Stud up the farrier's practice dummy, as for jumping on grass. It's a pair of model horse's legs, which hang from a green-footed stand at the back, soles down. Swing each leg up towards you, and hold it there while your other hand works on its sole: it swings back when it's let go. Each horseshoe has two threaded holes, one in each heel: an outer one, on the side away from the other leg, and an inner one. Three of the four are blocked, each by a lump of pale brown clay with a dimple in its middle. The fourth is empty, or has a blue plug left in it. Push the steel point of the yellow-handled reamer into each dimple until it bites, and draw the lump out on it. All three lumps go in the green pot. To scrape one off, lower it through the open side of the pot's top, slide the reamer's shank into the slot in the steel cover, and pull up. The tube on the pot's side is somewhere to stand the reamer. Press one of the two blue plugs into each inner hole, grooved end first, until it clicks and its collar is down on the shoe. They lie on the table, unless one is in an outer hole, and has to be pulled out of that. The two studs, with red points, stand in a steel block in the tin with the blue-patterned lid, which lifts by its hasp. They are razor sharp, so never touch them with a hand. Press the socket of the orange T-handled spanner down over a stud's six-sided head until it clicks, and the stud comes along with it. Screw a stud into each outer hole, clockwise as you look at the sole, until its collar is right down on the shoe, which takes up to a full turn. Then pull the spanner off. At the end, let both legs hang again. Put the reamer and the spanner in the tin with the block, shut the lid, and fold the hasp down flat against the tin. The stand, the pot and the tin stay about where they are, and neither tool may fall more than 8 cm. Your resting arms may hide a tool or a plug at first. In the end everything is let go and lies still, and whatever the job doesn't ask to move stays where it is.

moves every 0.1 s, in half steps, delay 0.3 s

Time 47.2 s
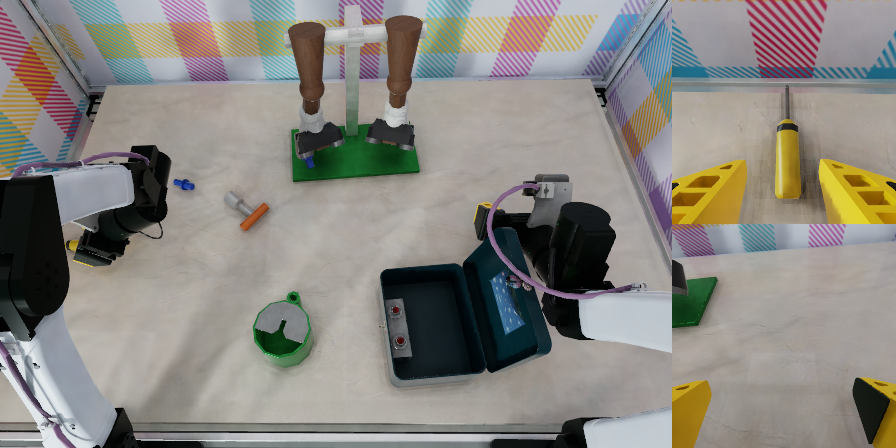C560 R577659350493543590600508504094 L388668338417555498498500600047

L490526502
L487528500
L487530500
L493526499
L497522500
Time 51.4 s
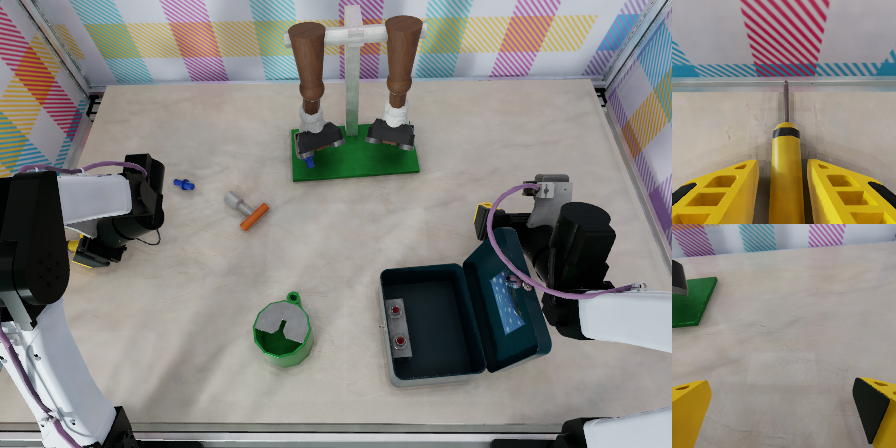C560 R577659350493543590600508504094 L385673339416554498499501600024

L501500498498500499484
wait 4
R491490521507486501500 L501472498
R483482540514470501500 L501442498
R474472557523458501500 L514420509501506496490
R468454564531450500500 L523400519505508497490
R462446556534452499500 L541402539511516493490
R461446548533454498500 L560418549512524492490
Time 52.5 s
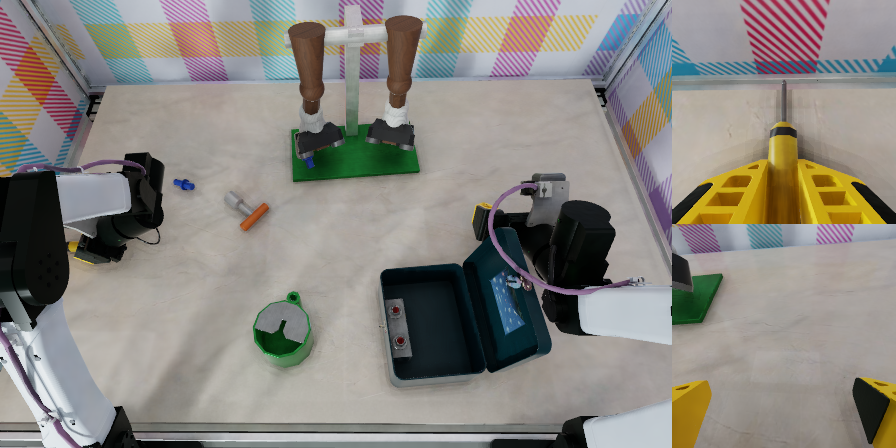C560 R576661352487543589599509510094 L385673338418557497499504600017

R463454539530458498500 L575438551509528489490
R474464528523468498500 L552452537505522494490
R477468525523470498500 L551450539508520494490
R476468527523468498500 L558444540509522492490
R473468533524466499500 L572436548512528489490
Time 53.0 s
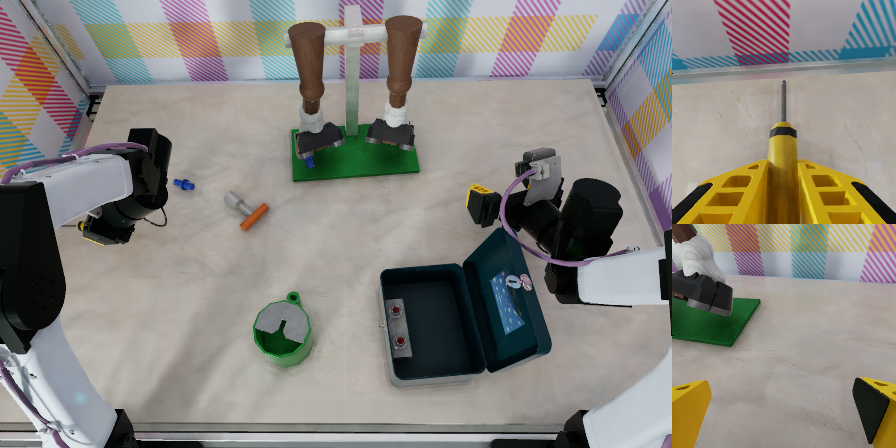C560 R570656361465531589594508534094 L395664344424565507509500600017

R480472525520474498500 L558436540514524493490
R479472522521472499500 L558434537515522491490
R477472522523470498500 L562434535513524490490
R476472529524466499500 L575432541514528489490
R484476520520474498500 L560436534514524493490
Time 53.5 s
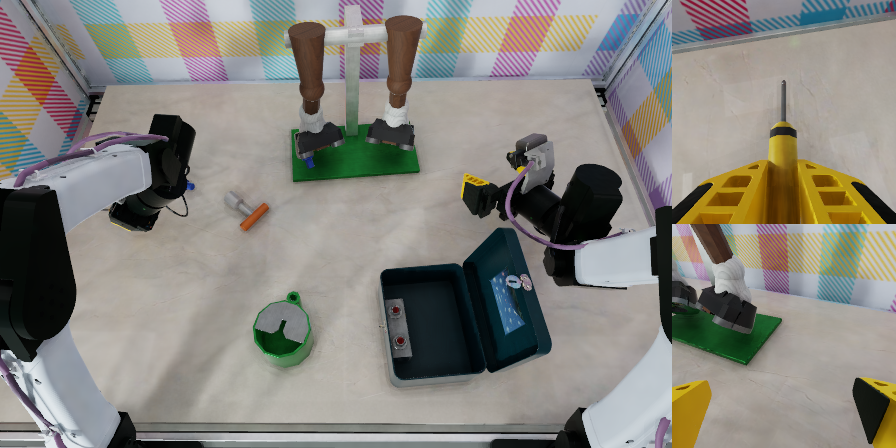C560 R566652366451522584587504550094 L408662350433572518523497597017

R480476518520474498500 L560434531515524491490
R478476518520472498500 L564432529513524490490
R476476527521468499500 L579426533514528489490
R482482519517474498500 L564428529516524493490
R479484516517472498500 L563428523516524490490
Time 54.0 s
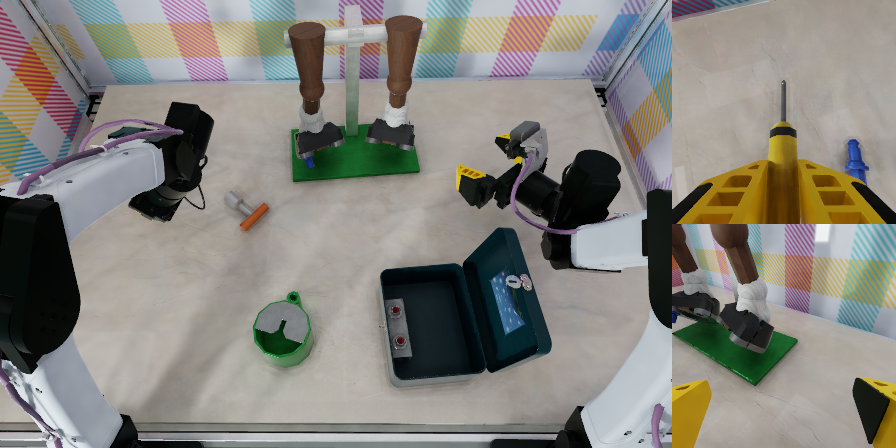C560 R561648370438514577578499563094 L420659354443578527535493593017

R476484517517470498500 L566428520516524490490
R474482525520468498500 L580422522516528487490
R480488515514474499500 L566426520518524491490
R479490514514474499500 L567424516516524490490
R475490515516470500500 L567422513517526488490
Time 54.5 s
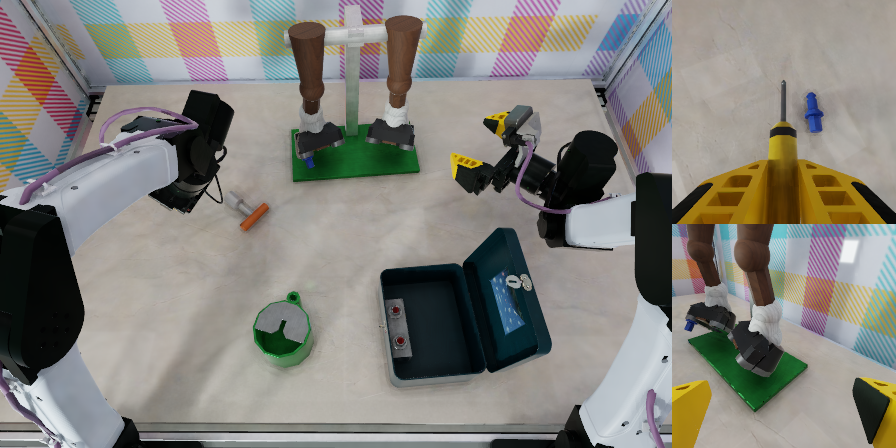C560 R557644375426506567567493574094 L434655357455582536548488587017

R471488523518466500500 L581416515517530485490
R476494514511474499500 L565422515519524490490
R474496510508476499500 L566420510517524488490
R468498510507476501500 L569420504519526487490
R462500521508474499500 L583412503518530484490
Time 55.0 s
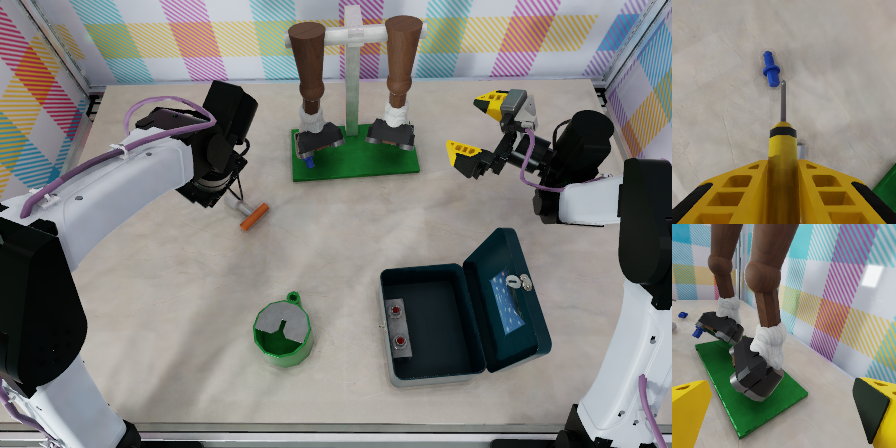C560 R554640381417499556555483582094 L448650357469585542560482578017

R466506513503478500500 L566416505520524488490
R464510509497484500500 L567414503520526488490
R460512508494490501500 L568414499519526487490
R453516516493494502500 L582410495518530484490
R462520515492496501500 L565414499520524485490
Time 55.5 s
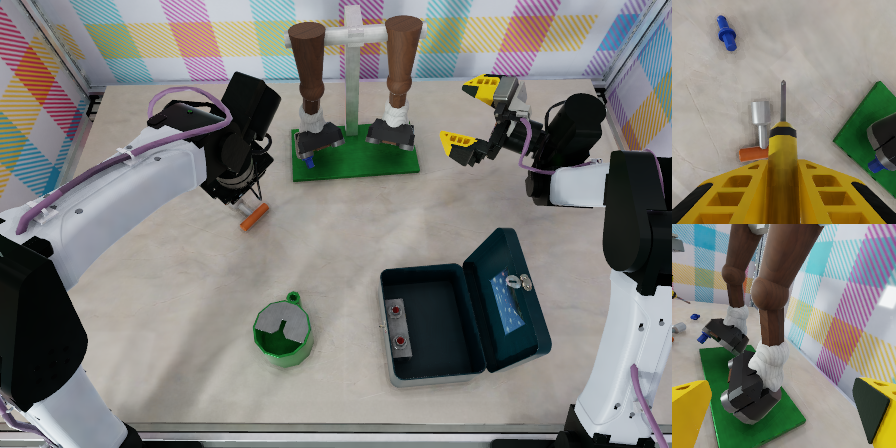C560 R550637384411496546545475586094 L461645356483587546569477569017

R477524512489498501500 L565412494520526485490
R493524512489500501500 L566410489518528484490
R500524513489502501500 L580402485521532481490
R501524514489502501500 L564410491521526484490
R501524511489502501500 L562408484521526484490
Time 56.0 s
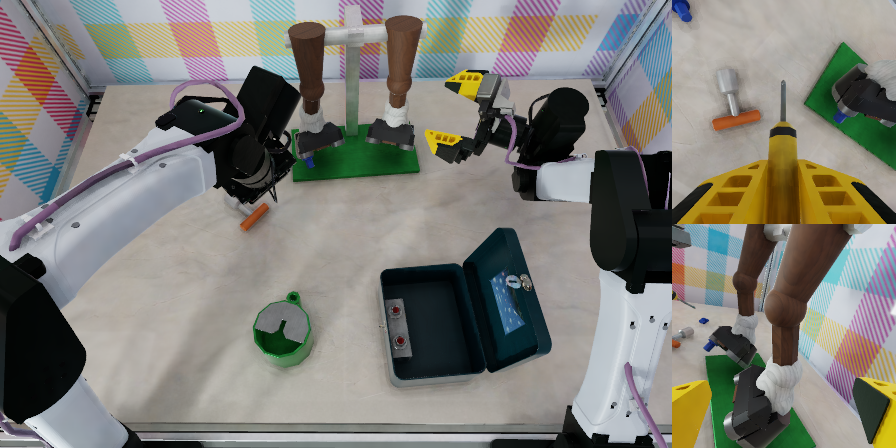C560 R543636384409495540540473588094 L473640353496588548576471558017

R501524511489502501500 L564406482520526482490
R501524511489502501500 L576400474519532480490
R500524513489502501500 L561406483521526481490
R498522512489502501500 L560404477521526481490
R500520510489502501500 L560404471521528481490
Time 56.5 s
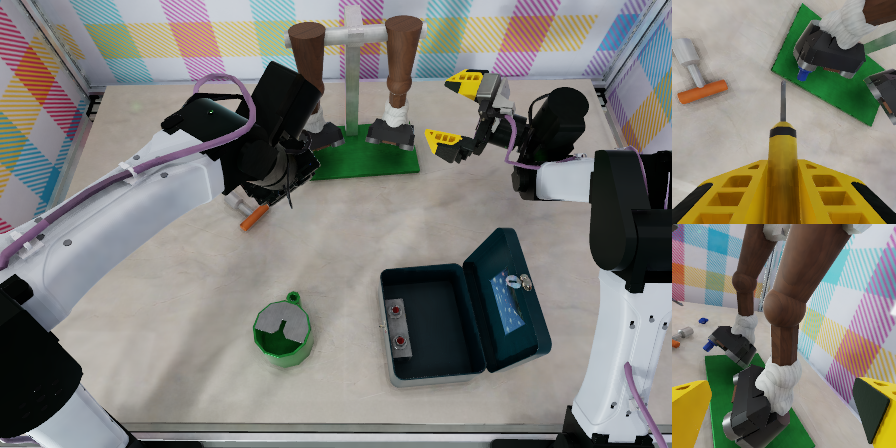C560 R543636384409495540540473587094 L486635348511587548582465545017

R501516508489502501500 L568400468522530479490
R501514508490502500500 L557404474521526481490
R501514508492502501500 L549406478521522481490
R501512508492502501500 L539410480520520482490
R501510508494502501500 L536414481520518482490
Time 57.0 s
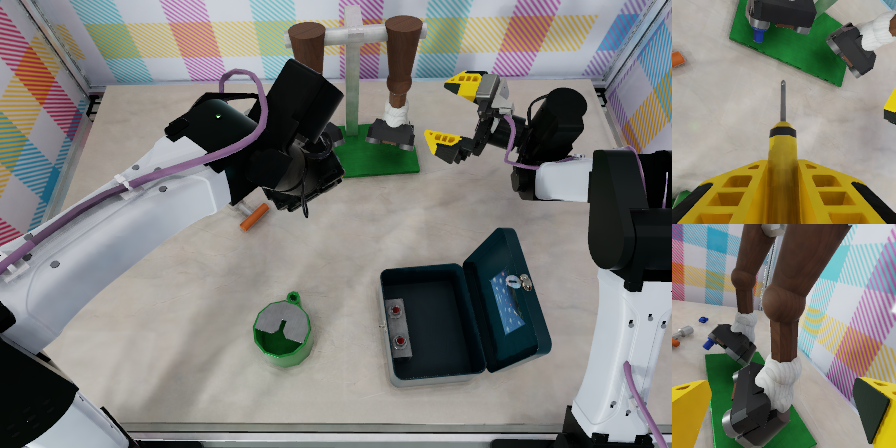C560 R543637385409495541540474588094 L497628341526585545585458531017

R501512508494502501500 L534414481521518484490
R501512508494502501500 L530416486521514484490
R499510507494502501500 L526418490521512484490
R499510507494502501500 L523420493521512484490
R501512508494502501500 L522420495521512484490
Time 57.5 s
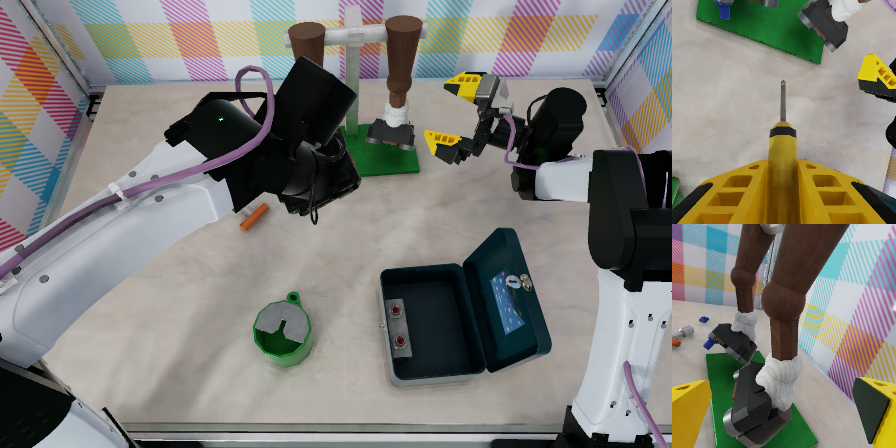C560 R543637385409496541540475588094 L503624336534584543586454522017

R501512508494502501500 L522420495521510484490
R501512508494502501500 L523418493521510484490
R501510508494502501500 L519420495521508484490
R501510508494502501500 L514424499521508486490
R501512506494502501500 L510426503521506486490
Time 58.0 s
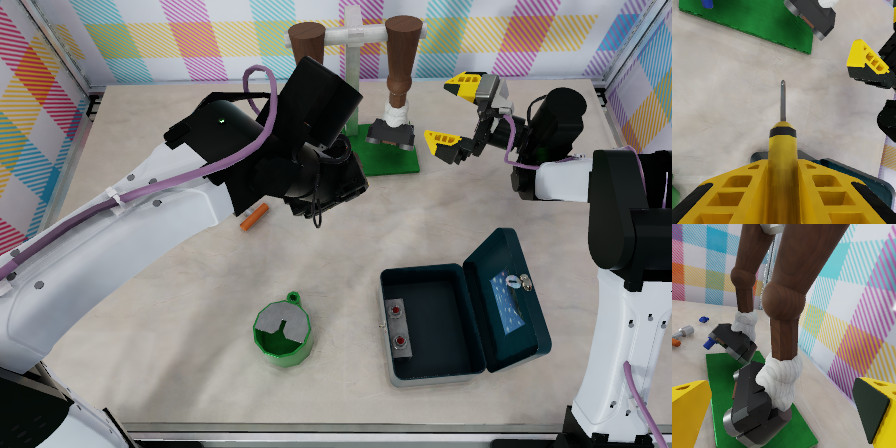C560 R543637385409496541540475588094 L506622334537583541586452519017

R501512506494502501500 L509428505521504486490
R501512506494502501500 L509430505521504486490
R501512506494502501500 L509428505521504486490
R501512506494502501500 L509430505521504486490
R501512506494502501500 L509430505521504486490
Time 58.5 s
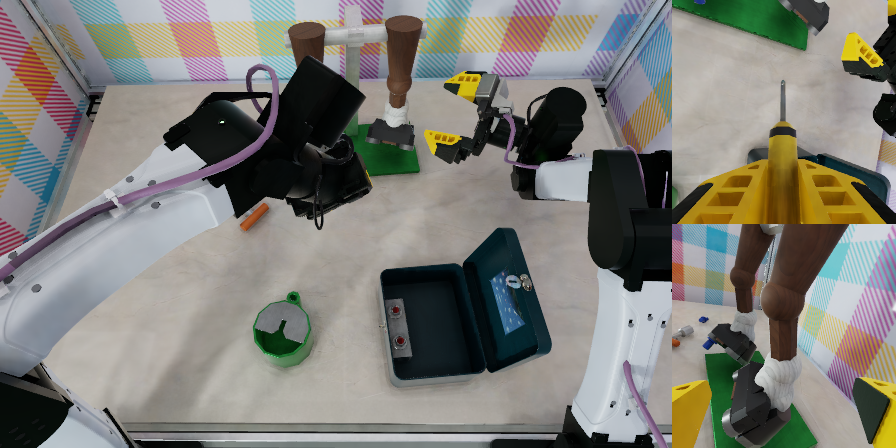C560 R543637385409496541540475588094 L507622333539583540586452517017

R501510506494502501500 L509430505521504486490
R500506503 L509430505521504486490
L509430505521504486490
L511436506519502487490
L511452509516502490490
L508476512509500495490
L507496511
